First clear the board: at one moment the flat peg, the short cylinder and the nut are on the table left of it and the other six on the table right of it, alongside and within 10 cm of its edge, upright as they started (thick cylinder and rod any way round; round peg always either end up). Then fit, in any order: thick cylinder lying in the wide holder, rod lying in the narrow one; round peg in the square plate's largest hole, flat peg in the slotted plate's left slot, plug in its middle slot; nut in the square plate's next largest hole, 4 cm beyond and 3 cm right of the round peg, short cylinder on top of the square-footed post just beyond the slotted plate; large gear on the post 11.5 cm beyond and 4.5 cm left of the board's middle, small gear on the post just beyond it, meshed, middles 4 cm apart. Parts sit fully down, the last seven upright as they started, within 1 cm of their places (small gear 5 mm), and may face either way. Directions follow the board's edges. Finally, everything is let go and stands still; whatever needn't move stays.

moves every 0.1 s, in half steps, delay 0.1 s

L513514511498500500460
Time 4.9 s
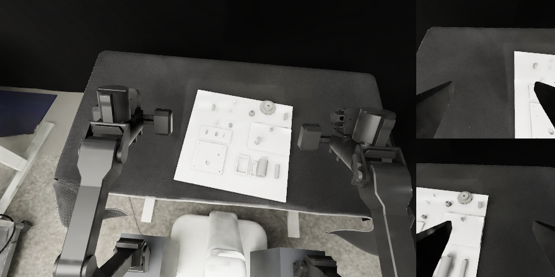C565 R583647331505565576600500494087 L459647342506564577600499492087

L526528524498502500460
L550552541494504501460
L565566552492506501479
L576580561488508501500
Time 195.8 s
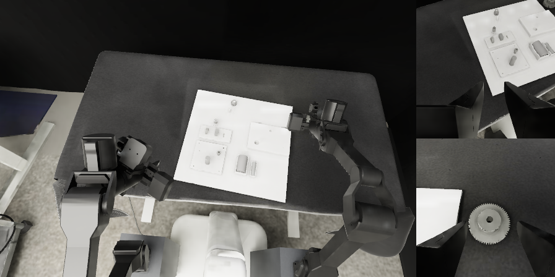C565 R598700367510571570599500486053 L468655309537572559585499447022

R500536524
R502530524
R502524516
R501516510
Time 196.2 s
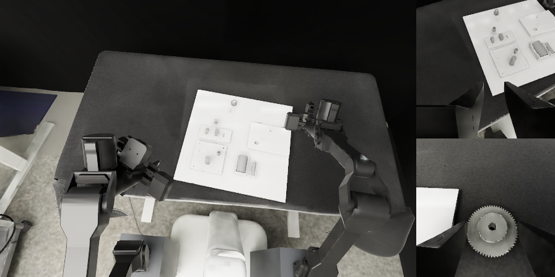C565 R598707371510571570599500485053 L468655309537572559585499447022

R503506506502500498471
R500502502502500500471
R500502500500500500485
hold
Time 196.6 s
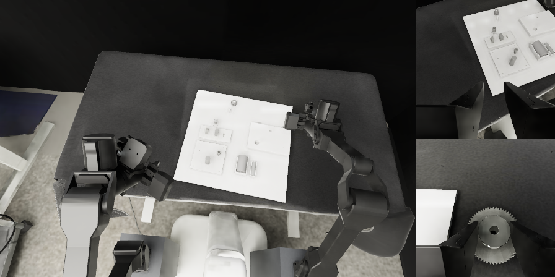C565 R598708372511570570599500485030 L468655309537572559585499447022

R498500500500500500495
R500498500500500500495
R498480498500500500505
R494462499
R482462502
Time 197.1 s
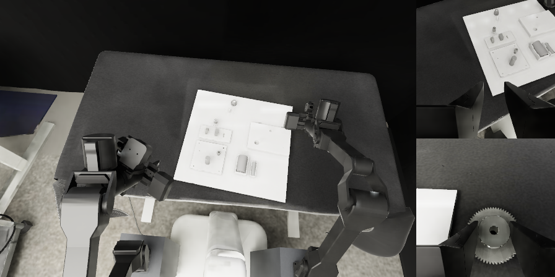C565 R598706372510571570599500485030 L468655309537572559585499447022

R476476502
R482490504
R496498500
hold
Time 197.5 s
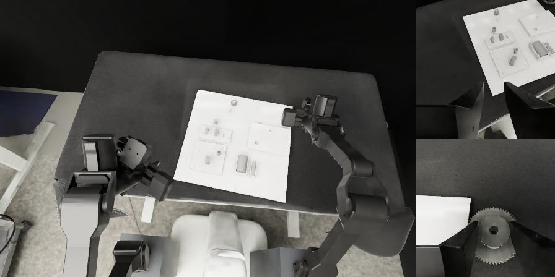C565 R594702373510570570599500486030 L468655309537572559585499447022

hold
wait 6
R476498504500498500500
R450496507500494500500
R411496513500484500500
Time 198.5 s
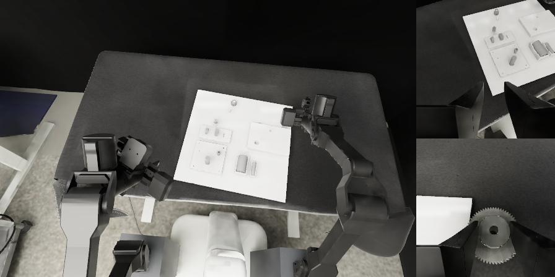C565 R592701373510570570599500486030 L468655309537572559585499447022

R385494515498478500500
R369492519500472500500
R363492520500468500500
R365490519500466500500
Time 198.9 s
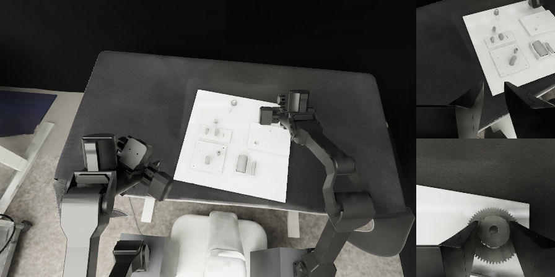C565 R569700376499570571600500502030 L468655309537572559585499447022

R363492518500464500500
R363494518500466500500
R369492517500470500500
R389494515500478500500
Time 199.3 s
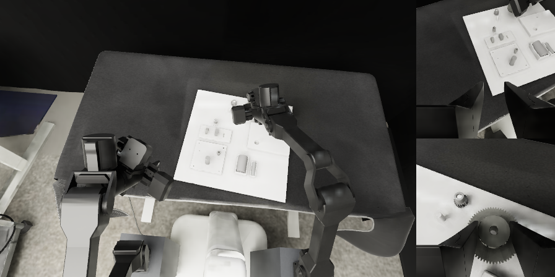C565 R542699380482570569597500525030 L468655309537572559585499447022

R409498513500484500500
R442510508500492500500
R468514505
R490514503
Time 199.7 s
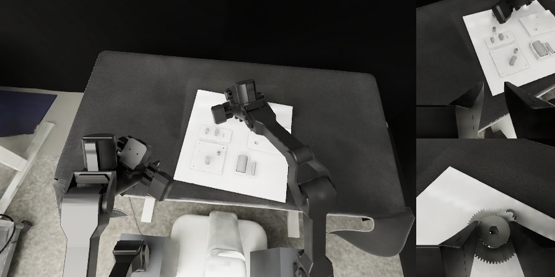C565 R525699382475571566594500535030 L468655309537572559585499447022

R500504504
hold
hold
hold
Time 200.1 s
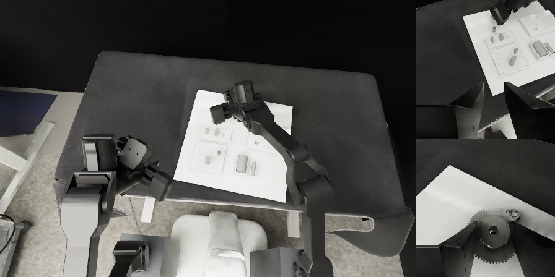C565 R525700382475571566594500535030 L468655309537572559585499447022

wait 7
R498496500
hold
hold
R498500498
R500506498500498500500
R500508498
R498508498
R498506498
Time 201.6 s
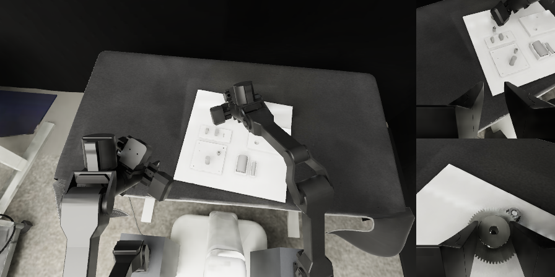C565 R525701382475571566594500535030 L468655309537572559585499447022

R500504500
R500506500
R502504502
R500506498
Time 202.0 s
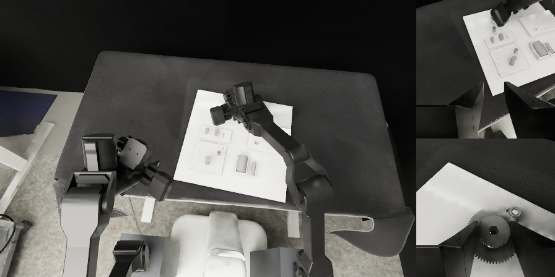C565 R525702382475571566594500535030 L468655309537572559585499447022

R498504498
R502506500
R502504500
R500508500
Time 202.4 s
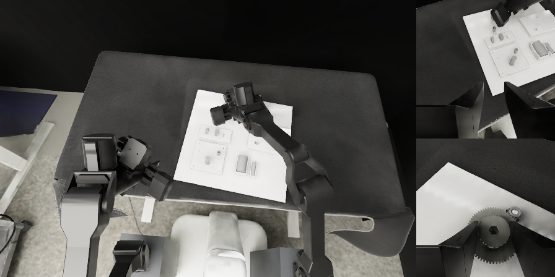C565 R525702382475570567594500535030 L468655309537572559585499447022

R498510500
R498510500
hold
hold
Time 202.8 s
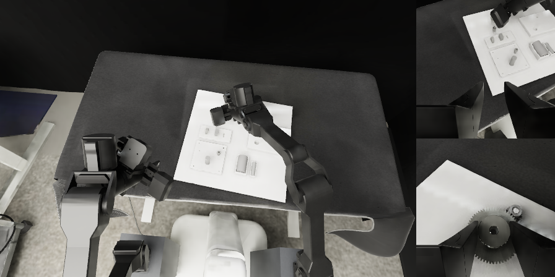C565 R525703382475571566594500535030 L468655309537572559585499447022

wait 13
R500506498
R502508500
R500514500
R498514500
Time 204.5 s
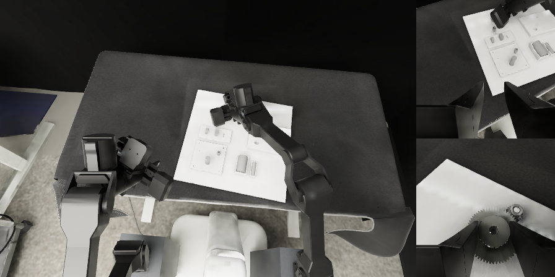C565 R525704382475570566594500535030 L468655309537572559585499447022

R500512498
R500510500
R500508498
hold
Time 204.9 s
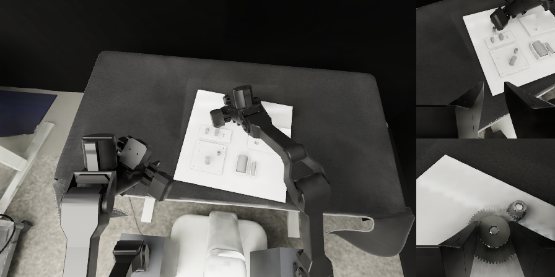C565 R525706383475570566594500535030 L468655309537572559585499447022

R498504498
R500504498
hold
hold
R500506498
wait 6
R502500500500500500514
R500502498498500500511
R498502498500500498506
R496500500
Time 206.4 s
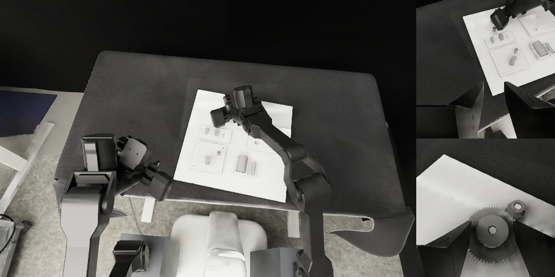C565 R525706382475570566594500535041 L468655309537572559585499447022

hold
hold
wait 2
R501486490
R506472481
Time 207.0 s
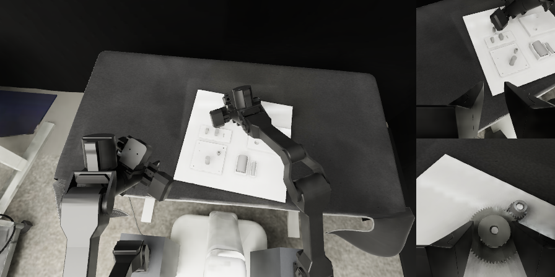C565 R525706382475571566594500535040 L468655309537572559585499447022

R520456462
R529448447
R546448421502502502500
R561454402504504504500
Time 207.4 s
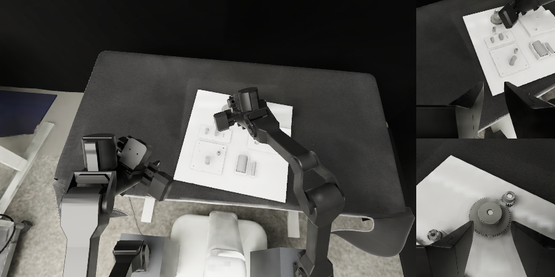C565 R529698373476571566594500535040 L468655309537572559585499447022

R568460393506506503500
R566456393506504501500
R568452393508504501500
R568452393508504503500
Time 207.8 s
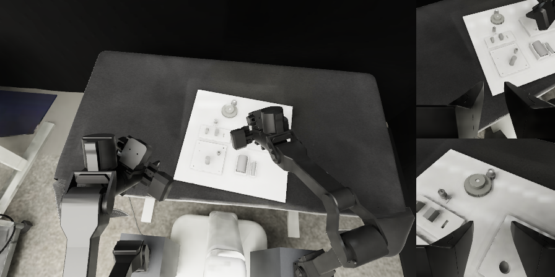C565 R542689352477568570595500532040 L468655309537572559585499447022

R566454391508506503500
R568454393506506503500
R568454391506506501500
R566454391508504501500
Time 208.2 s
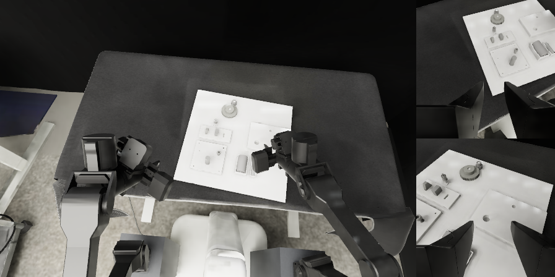C565 R556680331478564574596500528040 L468655309537572559585499447022

R566456391508504501500
R566456393506504501500
R557460406504504502500
R546464421
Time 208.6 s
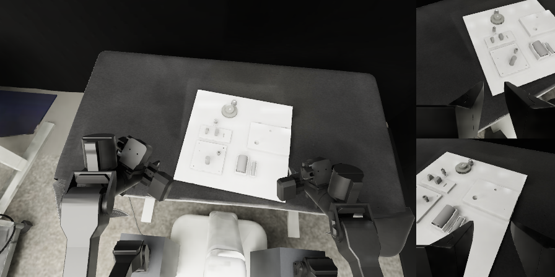C565 R569671310480560577597500525040 L468655309537572559585499447022

R533474447
R521482464504502500500
R508492483
R501494494
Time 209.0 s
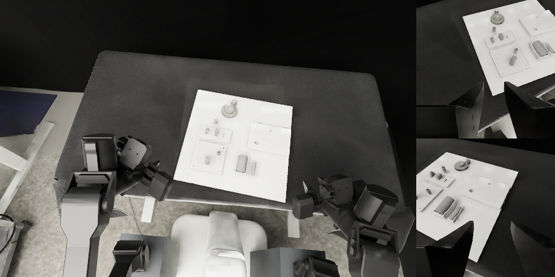C565 R575667300481559578597500524040 L468655309537572559585499447022

hold
hold
hold
hold
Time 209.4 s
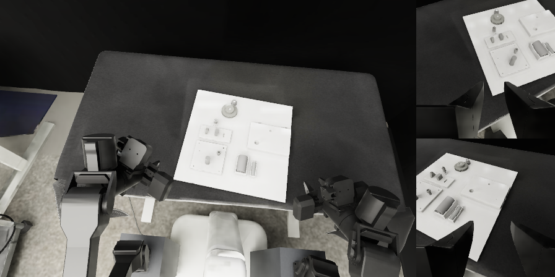C565 R575666299480559579597500524040 L468655309537572559585499447022

hold
hold
hold
hold
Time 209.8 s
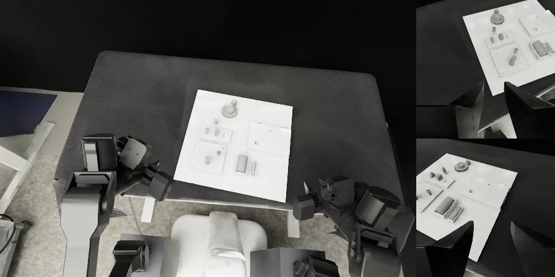C565 R575666299480558579597500524040 L468655309537572559585499447022

hold
hold
hold
hold
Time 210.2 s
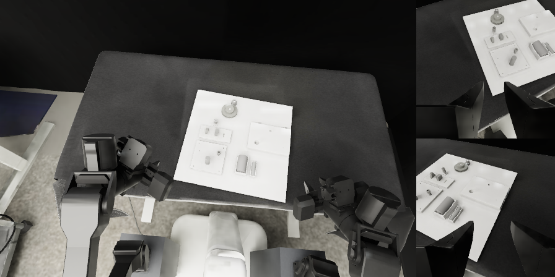C565 R575666299481558579597500524040 L468655309537572559585499447022

hold
hold
hold
hold
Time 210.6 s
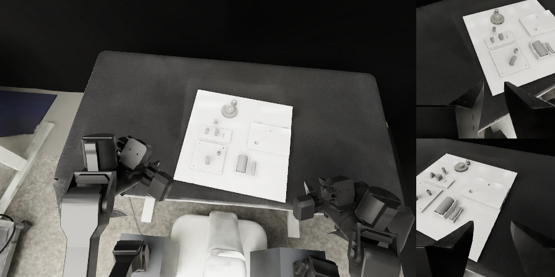C565 R575666299481558579597500524040 L468655309537572559585499447022

done
